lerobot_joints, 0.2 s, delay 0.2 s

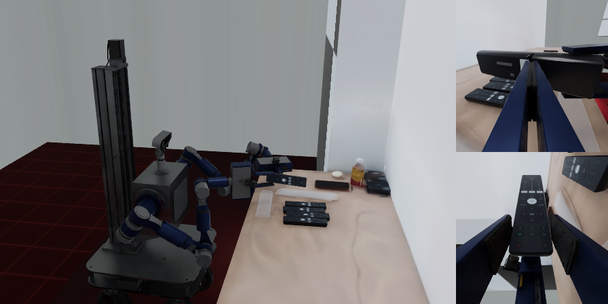R joints -36 102 84 -127 10 93 89, 593 -115 112, 92 39 -1, -1 0 -100, 42. L joints -154 -117 103 -80 -44 65 22, 634 -82 114, 36 -93 -1, -93 -36 0, 0. Torso joints 0. Base. Camera 771 -1820 856, -20 92 -34, 98 21 0
{"right_j1.pos": -36.0, "right_j2.pos": 101.7, "right_j3.pos": 83.7, "right_j4.pos": -127.1, "right_j5.pos": 10.1, "right_j6.pos": 92.6, "right_j7.pos": 89.1, "right_grip.pos": 48, "left_j1.pos": -153.6, "left_j2.pos": -116.9, "left_j3.pos": 103.1, "left_j4.pos": -80.3, "left_j5.pos": -44.0, "left_j6.pos": 65.2, "left_j7.pos": 22.1, "left_grip.pos": 0, "t1.pos": 0.0, "forward.pos": 0.0, "left.pos": 0.0, "turn_left.pos": 0.0}

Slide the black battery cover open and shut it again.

{"right_j1.pos": -36.0, "right_j2.pos": 101.7, "right_j3.pos": 83.7, "right_j4.pos": -127.1, "right_j5.pos": 10.1, "right_j6.pos": 92.6, "right_j7.pos": 89.1, "right_grip.pos": 0, "left_j1.pos": -153.6, "left_j2.pos": -116.2, "left_j3.pos": 102.6, "left_j4.pos": -80.7, "left_j5.pos": -44.8, "left_j6.pos": 65.8, "left_j7.pos": 22.2, "left_grip.pos": 0, "t1.pos": 0.0, "forward.pos": -0.1, "left.pos": -0.1, "turn_left.pos": 0.0}
